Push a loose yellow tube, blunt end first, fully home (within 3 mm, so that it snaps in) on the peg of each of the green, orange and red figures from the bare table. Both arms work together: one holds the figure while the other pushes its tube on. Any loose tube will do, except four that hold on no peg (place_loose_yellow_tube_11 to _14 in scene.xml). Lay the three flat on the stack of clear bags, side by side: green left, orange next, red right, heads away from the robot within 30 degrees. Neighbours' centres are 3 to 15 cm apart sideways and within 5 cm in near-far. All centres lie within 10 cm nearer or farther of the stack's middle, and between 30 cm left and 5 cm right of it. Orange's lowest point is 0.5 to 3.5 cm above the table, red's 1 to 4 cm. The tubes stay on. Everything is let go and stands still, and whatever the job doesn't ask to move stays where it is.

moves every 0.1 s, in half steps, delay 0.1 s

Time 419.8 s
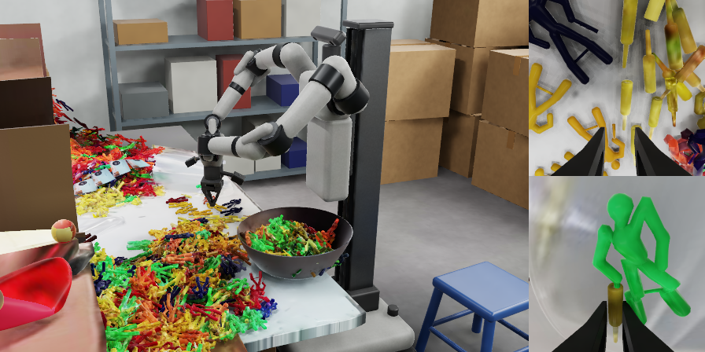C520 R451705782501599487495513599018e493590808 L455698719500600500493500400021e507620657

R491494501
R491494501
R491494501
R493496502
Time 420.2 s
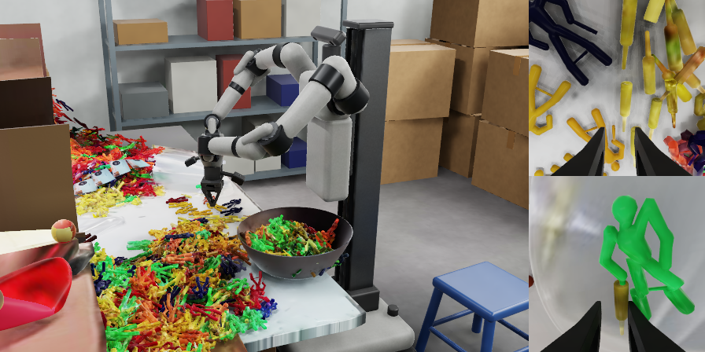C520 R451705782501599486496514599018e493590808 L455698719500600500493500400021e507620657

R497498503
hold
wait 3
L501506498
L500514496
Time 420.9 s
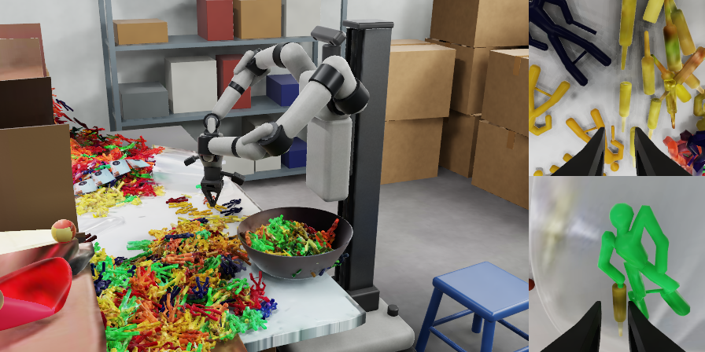C520 R450705782501599487496513599018e493590808 L455699718499600500493500400021e507621657

L500528494501502498500
L500538496
L499536502
L500528511
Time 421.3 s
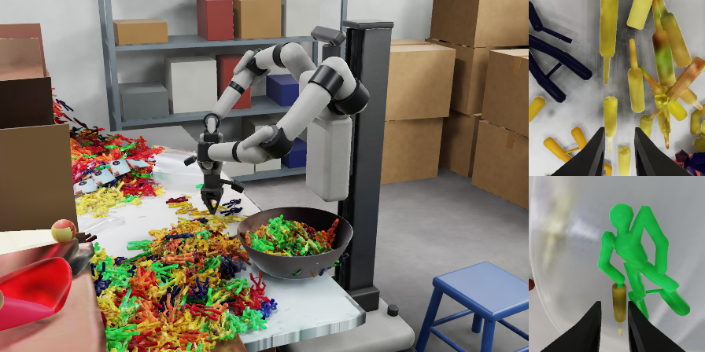C520 R450705782501599487496513599018e493590808 L456706716501600499492499400021e508622658

L498516510
L497508508
L499502504
L498498506
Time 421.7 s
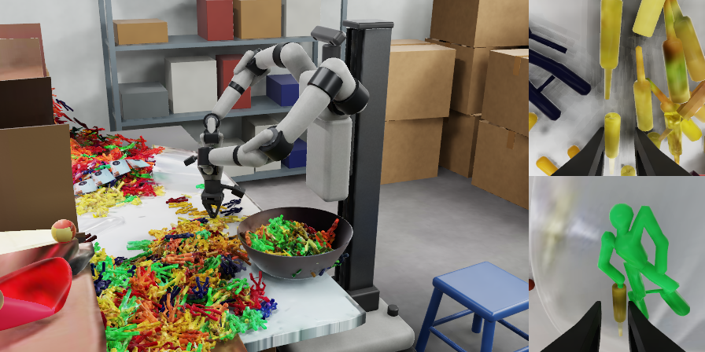C520 R450705782501599487496513599018e493590808 L456709716501600499492500400021e508624659

L498498506502500501495
L497498508502500501495
L498498506502500501491
L499498504499500502492
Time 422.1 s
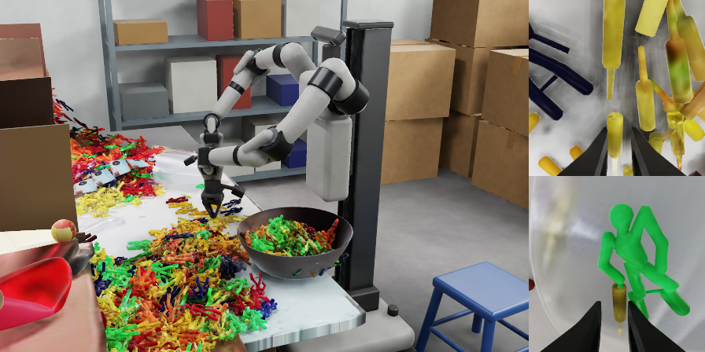C520 R450705782501599487496513599018e493590808 L456709717501600500492500400013e508624659

L499498502500500500493
L499498502500500500495
L499498502500500500495
L499500502500500500495
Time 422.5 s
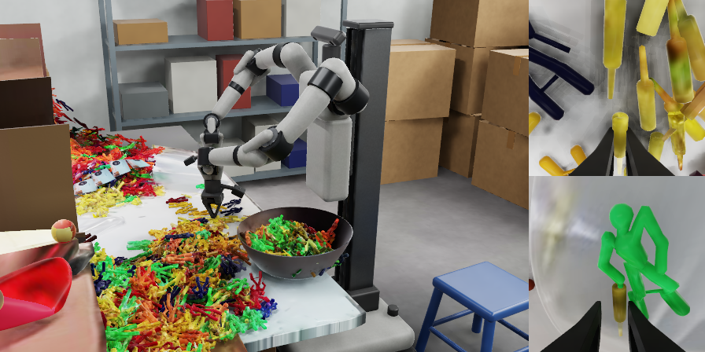C520 R450705782501599487496513599018e493590808 L456709717501600500492500400008e508624660

R499492497 L499490502500500500505
R500484500 L499482502
R500470494500490500500 L501460498
R503462491502480501500 L500440494500496500500
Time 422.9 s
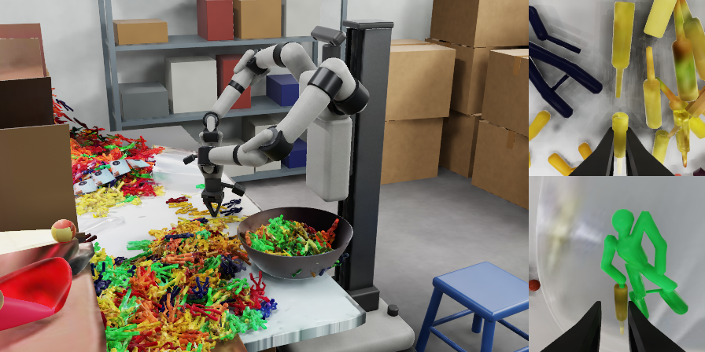C520 R450702782501599486495514599018e494588808 L456706718501600501491501400008e508623658

R503464475503456503534 L502430484500478494500
R503470469505438504534e494472483 L507428475503464486500
R506484455505418504521e486480475 L518438464506442479500e528482442
R496490441506404507500 L520446458506424472500e539486435
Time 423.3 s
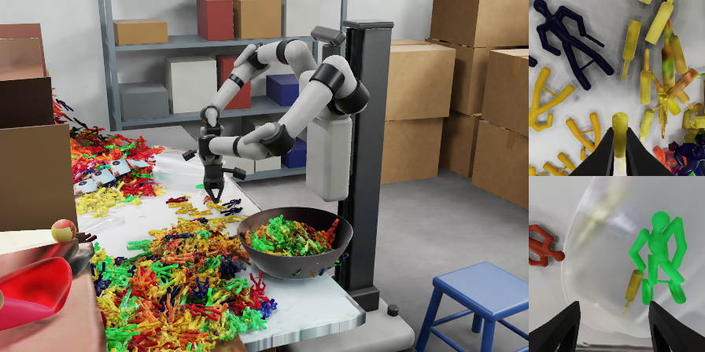C520 R449696776502600492449508586051e493584805 L459690716511599508523505403008e512618649

R492492435505400508500 L529458451509414465500
R503498435505400504500 L533462452509412463500
R506504445507406505500 L533460452511410464500
R499506444506410507500 L534462455511408464500
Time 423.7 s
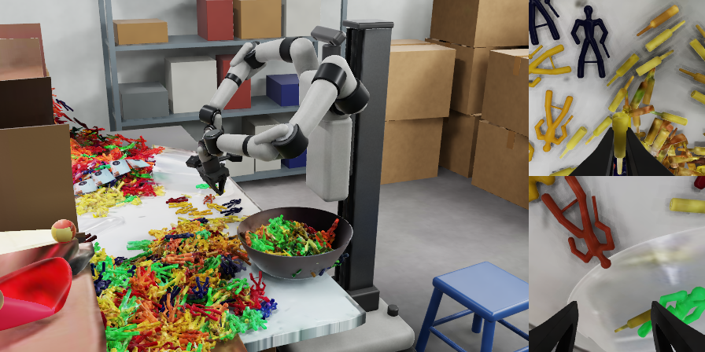C520 R449696767502600498409502542051e490582801 L464683709524594525571500429008e520616638

R501510451503428503500 L534464455511408464500
R502512460501446503500 L531462458511410464500
R502514477502470501500 L527466463511422470500
R504514489501486498500 L523472468509434476500
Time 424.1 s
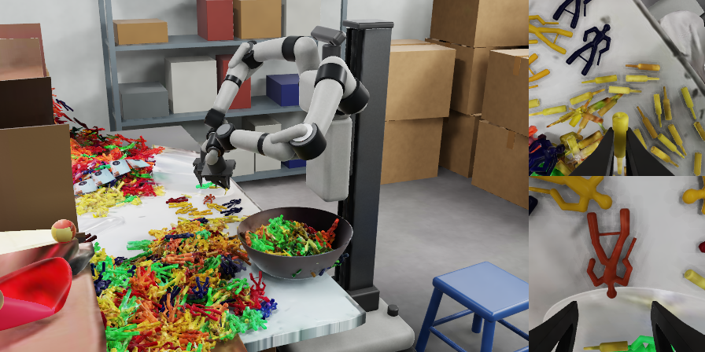C520 R448698760499600500400499505051e488581797 L470675703524584548597482483008e530613629

R504510495500494500500 L517484478504456482500
R504506501 L510490485502472488500
R508506503 L504494495502486494500
R506506500 L501496498
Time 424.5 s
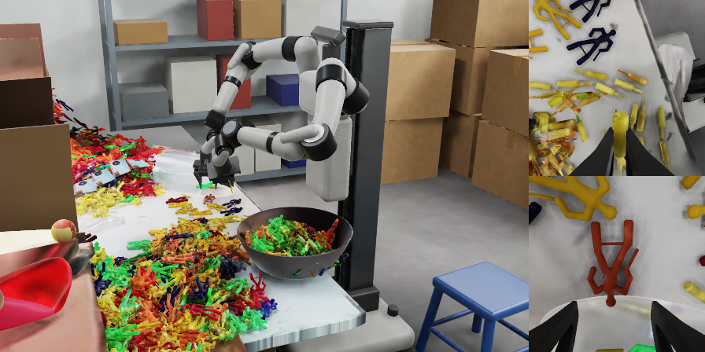C520 R448698759499600500400499503051e487582796 L473672700520581555596473504008e535613626

R506506500 L499500497
R506504500
R504504501
hold
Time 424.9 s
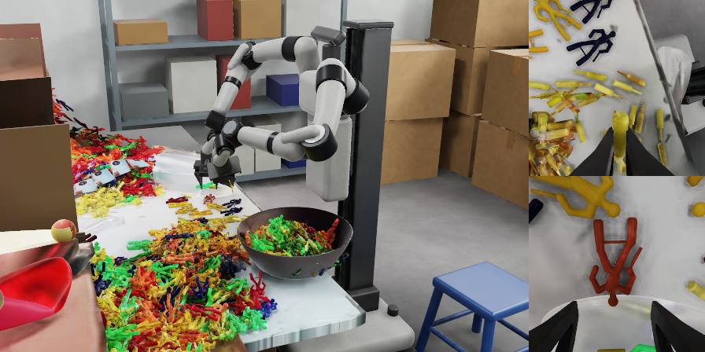C520 R448699760500600500400500503051e487582796 L473672700520581555596473504008e535613626

hold
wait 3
R501506498
R501514498
R503530497
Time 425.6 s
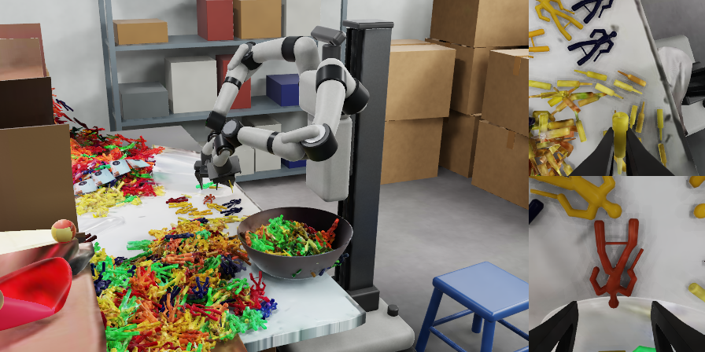C520 R449700759500600500400500502051e487583796 L473672700520581555596473505008e535613626

R500542496
R499540497
R499534497
R496520499
